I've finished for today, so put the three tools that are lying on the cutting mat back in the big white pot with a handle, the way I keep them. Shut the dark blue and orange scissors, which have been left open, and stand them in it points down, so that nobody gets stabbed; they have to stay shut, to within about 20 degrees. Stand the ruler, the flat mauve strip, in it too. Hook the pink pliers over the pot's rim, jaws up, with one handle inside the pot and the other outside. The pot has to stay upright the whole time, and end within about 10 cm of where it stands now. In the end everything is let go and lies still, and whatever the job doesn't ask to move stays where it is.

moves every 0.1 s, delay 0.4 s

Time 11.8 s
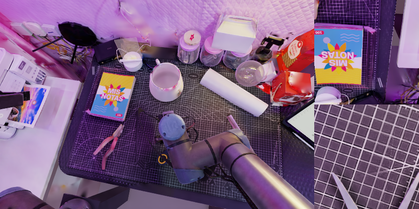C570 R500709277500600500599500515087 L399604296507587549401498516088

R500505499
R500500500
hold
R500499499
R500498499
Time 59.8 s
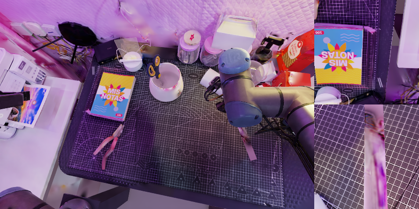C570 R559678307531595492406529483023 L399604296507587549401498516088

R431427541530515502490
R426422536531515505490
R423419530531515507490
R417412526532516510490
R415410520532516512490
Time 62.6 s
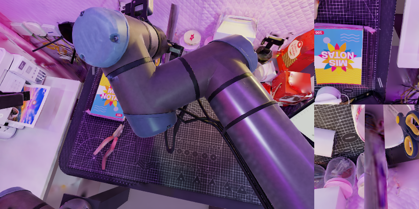C570 R499614334528578556411500545023 L399604296507587549401498516088

R498557540516499492490
R500561536516499491490
R503562530517500491490
R506561522516501491490
R508559515515501492490
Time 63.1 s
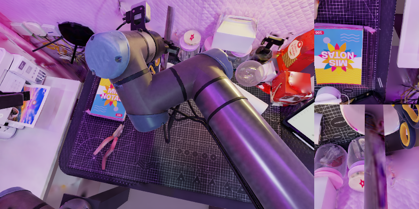C570 R497626346531569565410500543023 L399604296507587549401498516088

R509554508514502493490
R510547503512502494490
R509539499510502495490
R508529498507501496490
R505519497505501497490
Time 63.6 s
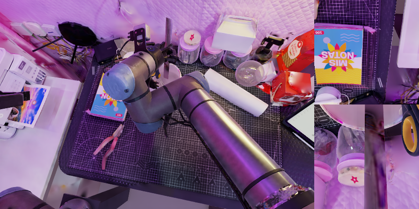C570 R498644354537554576410500544023 L399604296507587549401498516088

R503512498503500498490
R502507498
R501504499
R501503499
R501502499
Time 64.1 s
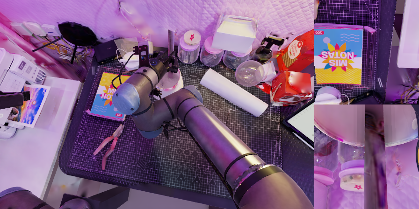C570 R501653354540545580411500545023 L399604296507587549401498516088

R501502499
hold
hold
R500501500
R500502500
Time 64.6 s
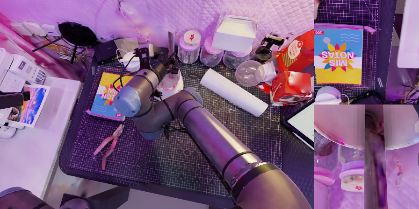C570 R501653354540544580411500545023 L399604296507587549401498516088

R500502500
R500503500
R500503500
R500503501
R500503501
R500503501
R500503501
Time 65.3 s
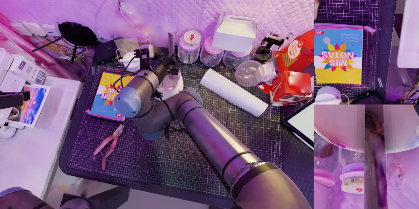C570 R501654353540544580411500545023 L399604296507587549401498516088

R500503500
R500503500
R500503500
R500503500
R500503500
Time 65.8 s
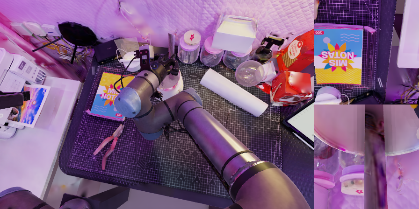C570 R501655353540544580411500545023 L399604296507587549401498516088

R500503501
R500503501
R500504501
R500503500
R500500500
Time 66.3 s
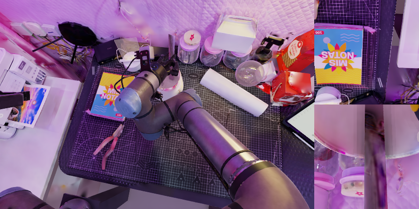C570 R501656353540544580411500545023 L399604296507587549401498516088

hold
R500499500
R500498500
R500497500
R500496500
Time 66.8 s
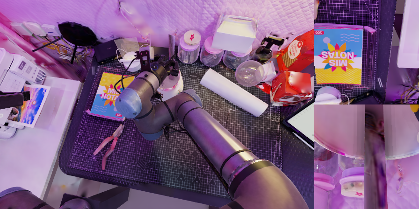C570 R501657353540544580411500545023 L399604296507587549401498516088

R500495500
R500495501
R500496501
R500496501
R500498501
R500499501
R499501501
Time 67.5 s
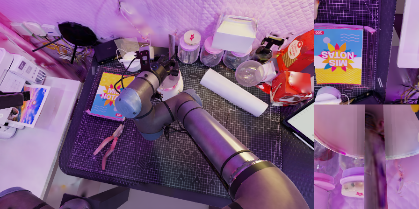C570 R501656353540545580411501545023 L399604296507587549401498516088

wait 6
R500499500500500500523
R500499500500500500523
R500499500500500500523
R500499500500500500523
R500500500499500500521
R500500499499500500505
hold
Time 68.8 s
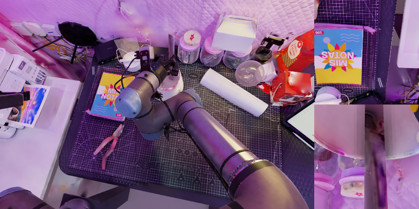C570 R501656354540544580411500545026 L399604296507587549401498516088

hold
hold
hold
hold
hold
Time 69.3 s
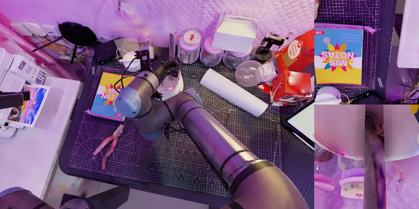C570 R501657354540545580411501545046 L399604296507587549401498516088

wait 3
R498496495
R495492490
R491485482
R488480475
R496476477
R504474480
R521468481497495503500
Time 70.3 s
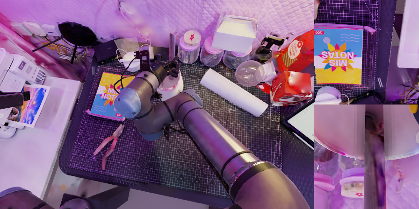C570 R500655352540545580411500545046 L399604296507587549401498516088

R535463481493491505500
R549458479489486509500
R559454477485483511500
R564453474483481513500
R567452472482479514500
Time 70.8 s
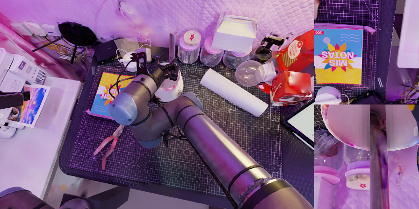C570 R501647345538546580410500543046 L399604296507587549401498516088

R569451471482479514500
R569451470481478514500
R553463476486483511500
R553463476486483511500
R554462476486483512500
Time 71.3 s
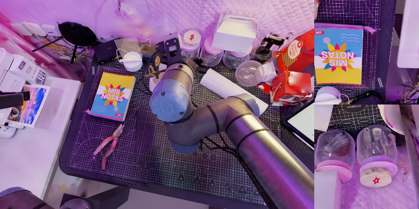C570 R520633339516563576404494526046 L399604296507587549401498516088

R560458474484482513500
R565452473483480514500
R568450471482479515500
R553460477487484512500
R553459477487484512500
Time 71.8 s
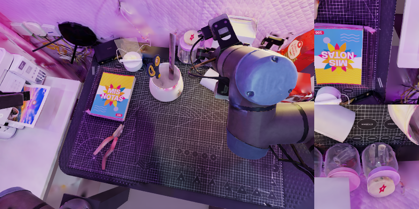C570 R537622332494576565401485508046 L399604296507587549401498516088

R547463480488486511500
R545465481488486510500
R534474486491489508500
R523483491494493505500
R513490495497496503500
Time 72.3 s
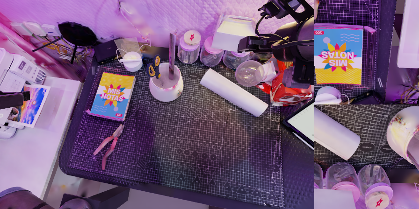C570 R555610324473583548404472493046 L399604296507587549401498516088

R507495498498498502500
R504497499
R502499500
hold
hold
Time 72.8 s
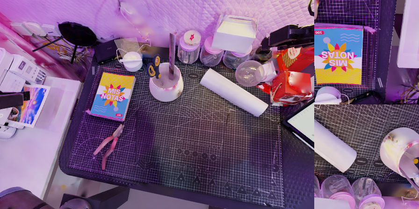C570 R563603321463584539407466487046 L399604296507587549401498516088

hold
hold
hold
L503504502499501500500
L512514507494503502500
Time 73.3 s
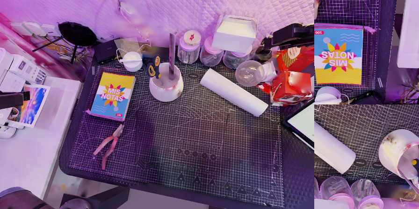C570 R564603321463584538407465487046 L399604296507587549401498516088

L525530513488505504500
L540549520480509507500
L555568524473512509500
L566587524466514511500
L575604520460515513500
L559584513468512511500
L561592506466512512500
L560598498464513513500
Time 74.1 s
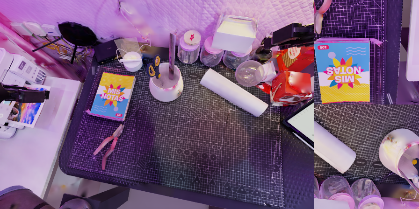C570 R564603321463584538407465487046 L410617301504595532403496524088

L563609491461513515500
L549587490469510512500
L546588484469509512500
L541585480470508512500
L537583477470508512500
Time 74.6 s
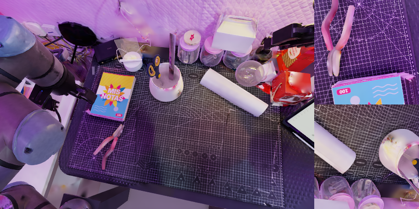C570 R564603321463584538407465487046 L429647304493600495408496539088

L531574477473507512500
L523558480479505509500
L515538486486503506500
L509522491492502504500
L505511495496501502500
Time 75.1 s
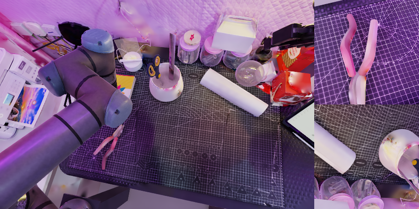C570 R564603321463584538407465487046 L442673299479591464413499548088

L503505498
L502502499
hold
hold
hold
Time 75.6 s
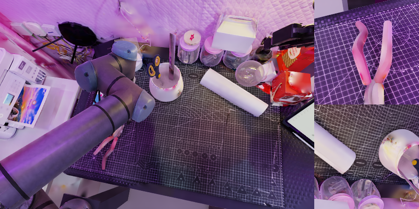C570 R564603321463584538407465487046 L446682296473585455414500551088

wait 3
L494516492497499502500
L482543475490498506500
L476556465486497508500
L478549468488497507500
L483535477491497505500
L490520486495498503500
L494510493497499501500
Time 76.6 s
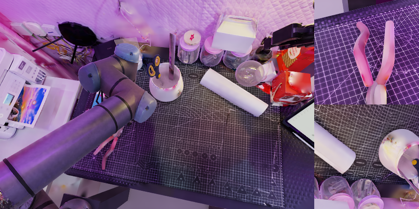C570 R564603321463584538407465487046 L444688293471582451414500550088

L496505496
L498503498
L498501499
hold
hold
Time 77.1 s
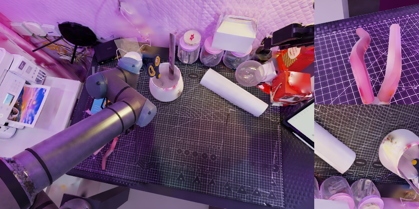C570 R564603321463584538407465487046 L440696287469577444413500549088

hold
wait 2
L500503499501500500470
L499507498501500500470
L498511496501500500470
L497514495
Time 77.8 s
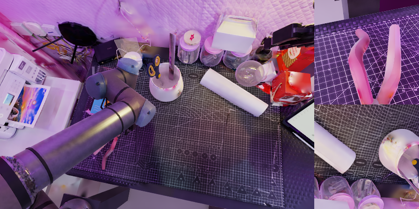C570 R564603321463584538407465487046 L440697287469576443413500548088

L497514495500500501477
L497513496500500501493
L498512496
L498510496
L498510496
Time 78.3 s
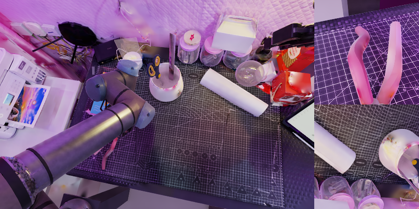C570 R564603321463584538407465487046 L439699286469577444413500548058

L498509497
L499507497500500500460
L499505498500500500460
L500503499500500500460
L500502499
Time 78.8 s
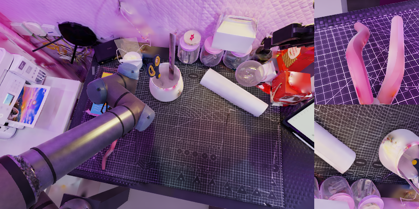C570 R564603321463584538407465487046 L439702285469577444412500548058

L500502499500500500460
L500501500500500500465
L500501500500500500469
L500501500500500500469
L500501500500500500469
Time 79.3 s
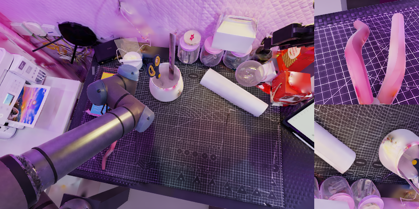C570 R564603321463584538407465487046 L438703284469577444412500548031

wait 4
L500497500
L500493500
L500479500
L500466500
L501468501
L501475501
L501484501
L501491501
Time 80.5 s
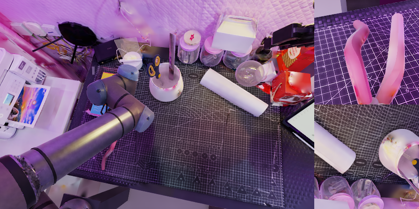C570 R564603321463584538407465487046 L438701284469576444412500548031

L501495500
hold
hold
L501503500
L500503500
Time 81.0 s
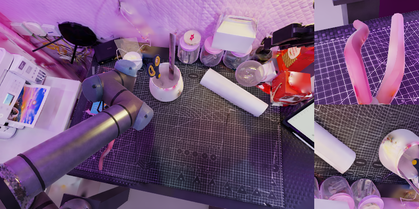C570 R564603321463584538407465487046 L438695284469577444412500548031

L500503500
L500503500
L499503499
L499502499
hold
hold
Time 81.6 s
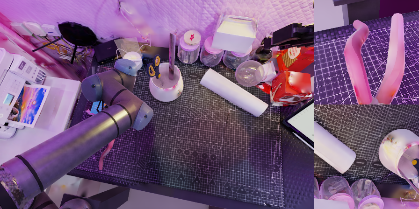C570 R564603321463584538407465487046 L439694284469577444412500548031

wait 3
L500494500
L500489500
L502478502505497501490
L505468505510494502490
L508460508516490503490
L510454510521487504490
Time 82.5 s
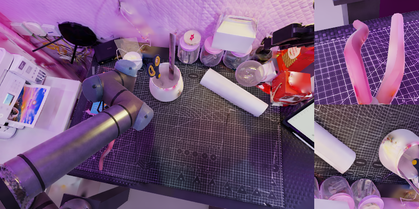C570 R564603321463584538407465487046 L438695284469576444412500548031

L513452513525484505490
L515451515527483506490
L518452518528482506490
L520452520528482506490
L522453522528482506490
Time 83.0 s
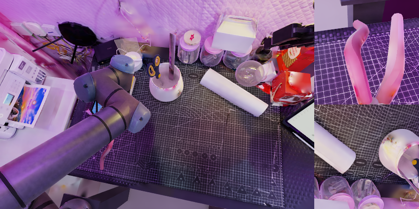C570 R564603321463584538407465487046 L440684286471583452409491540031

L524454524528482506490
L525455525528482506490
L527456526529482505490
L528457527529482505490
L529457527529482505490
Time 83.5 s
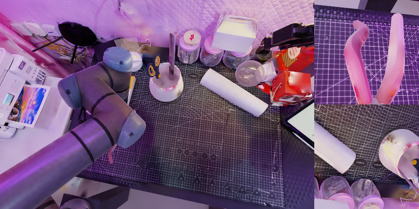C570 R564603321463584538407465487046 L446670291471592472405476517031

L529458528529482505490
L530458528529482506490
L530459529528482506490
L531460529528482506490
L531461530528482506490
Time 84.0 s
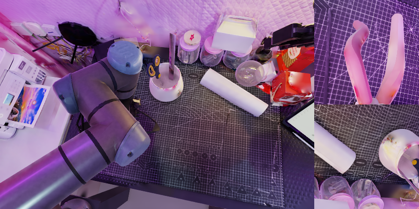C570 R564603321463584538407465487046 L453658299469595494406468491031

L532463530529482506490
L532463530529482506490
L533464531529482506490
L533464531529482506490
L533464531528482506490
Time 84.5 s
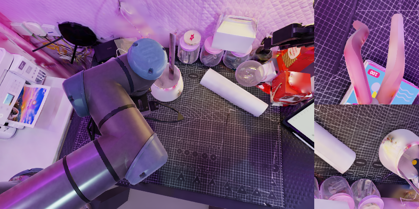C570 R564603321463584538407465487046 L462646307461591515412468464031

L533465531528482506490
L534465531528482506490
L534466531529482506490
L534466531529482506490
L531470528526484505490
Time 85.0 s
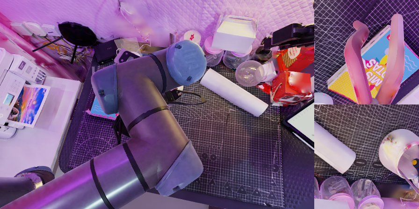C570 R564603321463584538407465487046 L472636317450581532424477440031

L527474525524486505490
L520482518517490503490
L513488512511494502490
L508493506506497501490
L504496503503498500490
